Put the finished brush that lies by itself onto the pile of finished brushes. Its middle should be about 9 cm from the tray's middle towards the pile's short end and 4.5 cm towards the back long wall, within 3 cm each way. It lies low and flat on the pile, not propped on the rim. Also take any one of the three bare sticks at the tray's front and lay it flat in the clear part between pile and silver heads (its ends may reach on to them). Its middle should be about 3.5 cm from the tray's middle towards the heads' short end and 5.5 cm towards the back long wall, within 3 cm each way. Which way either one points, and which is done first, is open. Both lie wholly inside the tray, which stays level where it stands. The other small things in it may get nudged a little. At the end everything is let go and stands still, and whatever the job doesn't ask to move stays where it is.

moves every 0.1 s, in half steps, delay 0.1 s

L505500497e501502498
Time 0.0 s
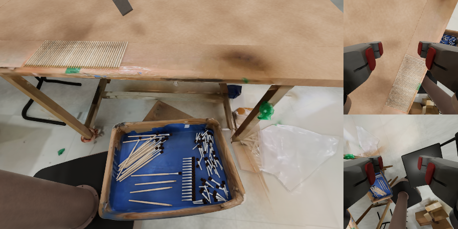C558 R514553181528596507459518411103e463509185 L462550384532594510529500404103e411510367

L523502492501502496500e499504496
L545506482502502494500e496510491
L563510470500504492500e498512487
L581514459501506488500e495518482
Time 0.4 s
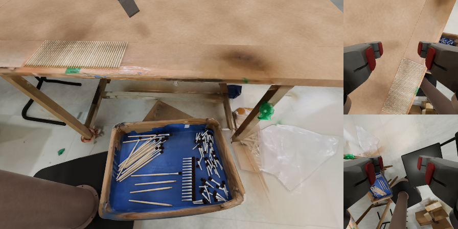C558 R513553181528596507459518411105e463509185 L470551380537593509528498404106e411512365

L594516450503508484500e492522477
L601516438503510482500e491522474
L605516424504512480500e491522473
L607514410502514478500e490522470
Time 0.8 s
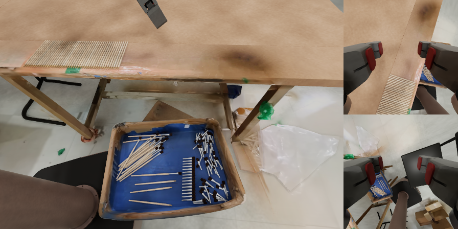C558 R513553181528596507459518411105e463509185 L496554365552585507520496402106e409517359

L606510399502516478500e489522468
L599506387502518478500e489520466
L590498376501520475500e487520467
L580494369499522475500e484520468
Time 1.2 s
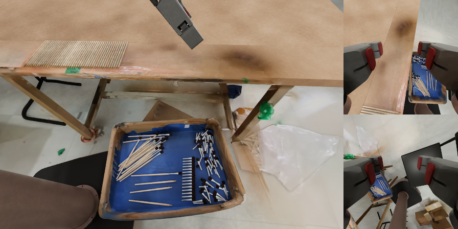C558 R513553181528596507459518411105e463509185 L515554344566575501508494401106e407521353

L562490370498522477500e487516471
L550486371498520479500e487514473
L536486383499520481500e490510476
L524486403498518485500e491508481
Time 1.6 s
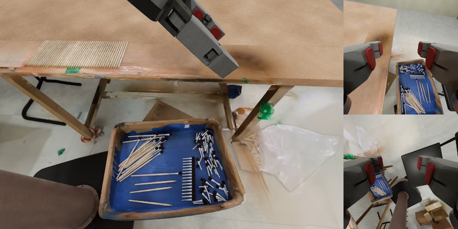C558 R513553181528596507459518411105e463509185 L527550317578562489492492401106e404524347

L513492427499512489500e494506486
L507494454500508494500e498502493
L501500484e501500498
hold
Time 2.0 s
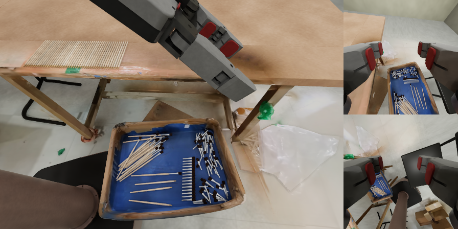C558 R513553181528596507459518411105e463509185 L529548306580558484485492401106e403525345

hold
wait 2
L499520496502500501500e496504499
L490570485505502506500e481516494
L473632471510506509500e462528493
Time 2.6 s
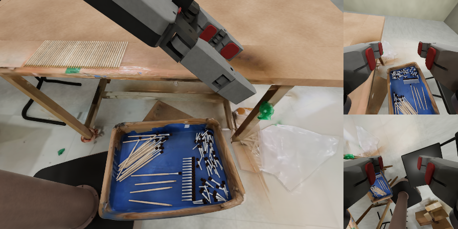C558 R513553181528596507459518411105e463509185 L528554305579559484485494401106e400527344

L449682454513510512500e446538493
L420704437512516516500e436540490
L391712423510522517500e432538491
L375696420508524517500e434532491
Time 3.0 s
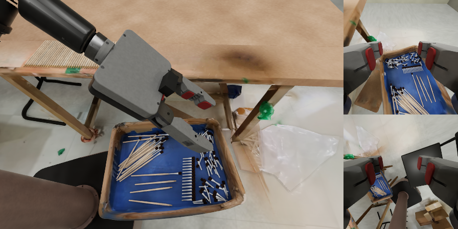C558 R513553181528596507459518411105e463509185 L513595292571568481474500403106e390534342

L385652431506522514500e448522491
L420592454504514509500e468512495
L467536484501504504500e488504499
L495508496
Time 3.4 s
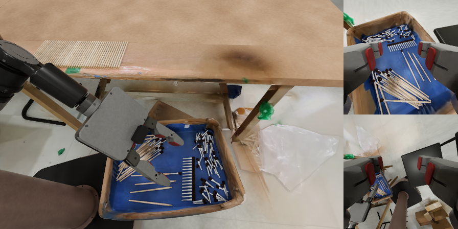C558 R513553181528596507459518411105e463509185 L496617282563574476464500407106e381537341

hold
hold
hold
L493510494501510502460
L489518488503518505460
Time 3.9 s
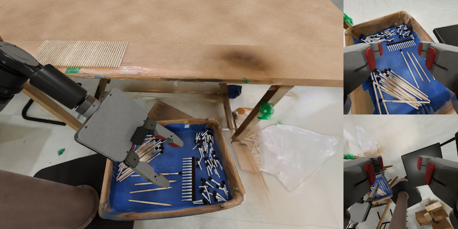C558 R513553181528596507459518411105e463509185 L496618280562574474461500408060e382537341

L490520491505518506460e510496501
L493514494503512503460e500498485
L493512490501512502489
L489518488503518505486
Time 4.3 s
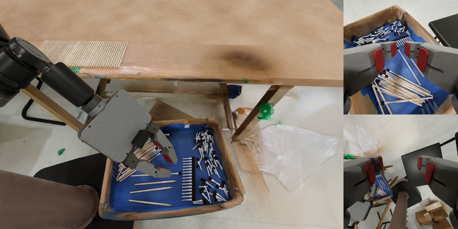C558 R513553181528596507459518411105e463509185 L493622278556576468450501413015e385536343

L490518491505516506500
L496514493503514503500e510494488
L494512492501514502500e505496483
L492514491501510504500
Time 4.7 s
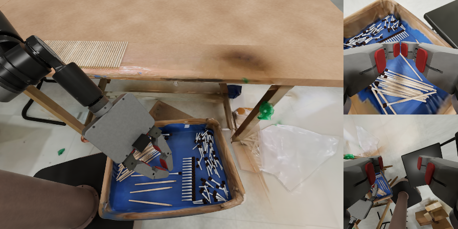C558 R513553181528596507459518411105e463509185 L492625276550579464440501420011e389534343

L494512492503510503500
L496508493503510503500
L497508495501510502500
L497508495501508502500e509494492
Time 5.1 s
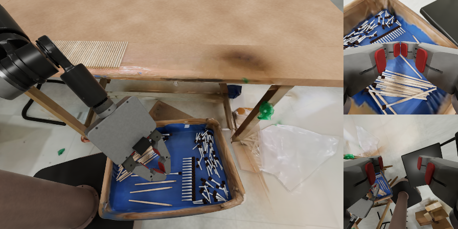C558 R513553181528596507459518411105e463509185 L490627274545581461434501425012e391533343

L497506497502506501500e502496486
L497506495499504502500
L497508497501506502500
L499506498502506501500
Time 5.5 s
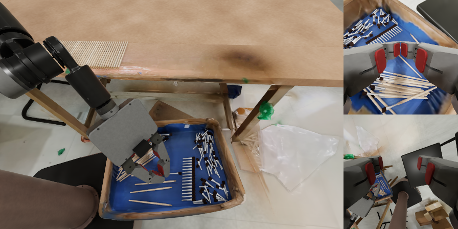C558 R513553181528596507459518411105e463509185 L489630274542582461430501428012e394531342

L497504497502506501500
L497506497
L499504498499504502500
L497504497
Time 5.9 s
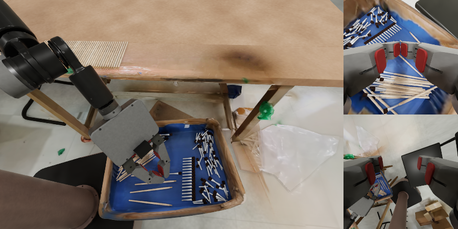C558 R513553181528596507459518411105e463509185 L489630273540582459428500430012e395530342

L500502500502504501500e501498490
L498504499e501498488
L499504498499502502500
L499504498499504502500
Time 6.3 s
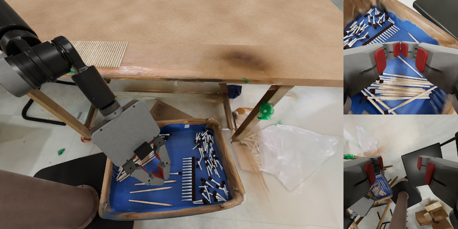C558 R513553181528596507459518411105e463509185 L488631272538583459426500432012e397529341

L499504498
L499502498502504501500
L498504499
L501502498500504500500
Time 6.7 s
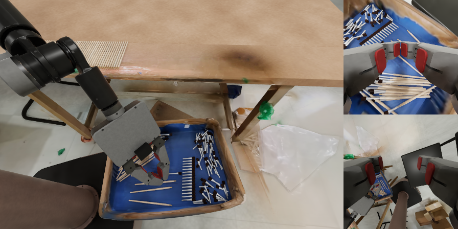C558 R513553181528596507459518411105e463509185 L488632272537583458425500434012e398528341

L497504497
hold
hold
hold
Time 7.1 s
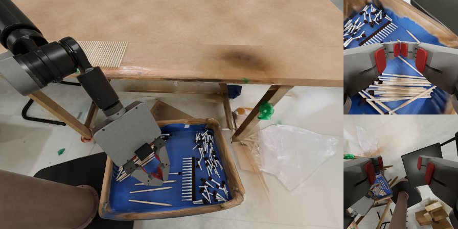C558 R513553181528596507459518411105e463509185 L488632272536583458424500435012e399528341

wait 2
L500504500
L498506499
L498504501
L498504501
L498506499
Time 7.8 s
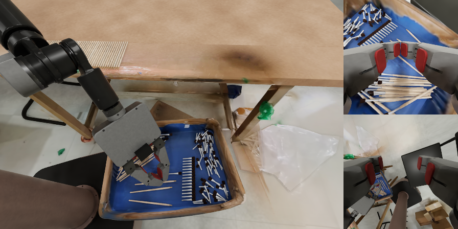C558 R513553181528596507459518411105e463509185 L488633271536583458424500435012e399528341

L500504500
L498504501
L498504501
L498504499
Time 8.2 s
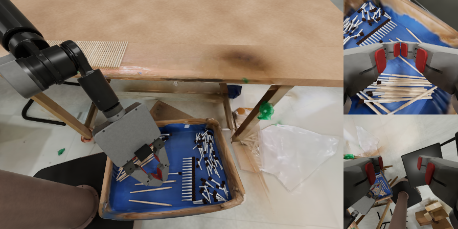C558 R513553181528596507459518411105e463509185 L487634272536583458424500435012e399528340

L500504500
L500504500
L500504500
L500504500
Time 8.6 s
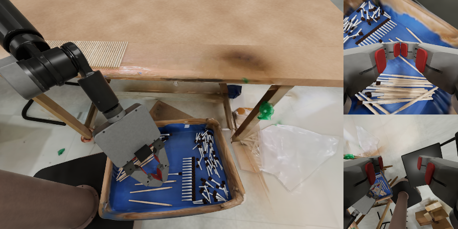C558 R513553181528596507459518411105e463509185 L488634271536583457424500435011e399528340

L500504500
hold
hold
hold
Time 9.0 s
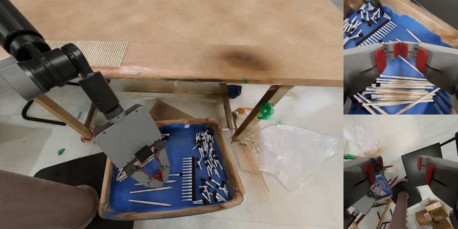C558 R513553181528596507459518411105e463509185 L488634271537583457424500435012e399528340

hold
L497502503502500501500
L496502507502496501500
L495502509501494502500
L493504510501494502500
L492502514501490502500
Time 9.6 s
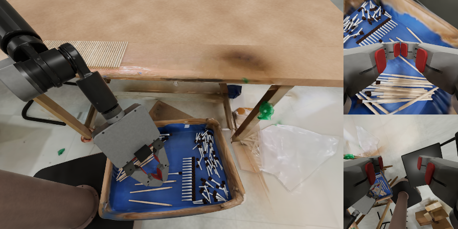C558 R513553181528596507459518411105e463509185 L487635272537583459426500433012e397529340

L491502518503488503500
L490502520503488503500
L490502520503488503500
L490502520501488502500
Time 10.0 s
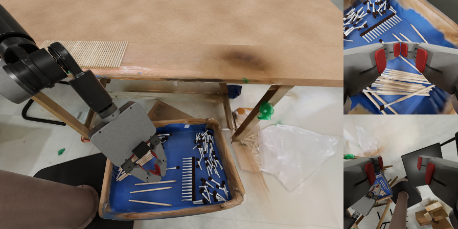C558 R513553181528596507459518411106e463509185 L486635277539585465432501426012e393532339

L488502519501488502500
L488502519503488503500
L488502519503488503500
L488502519501488504500
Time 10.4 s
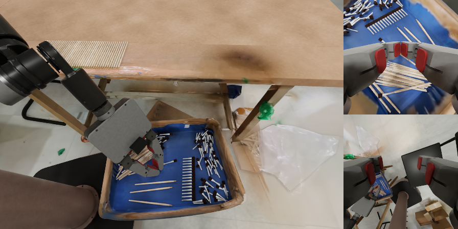C558 R513553181528596507459518411106e463509185 L483635281540587470439501420012e389534339

L491502518501488504500
L495502511502492501500
hold
L498488499
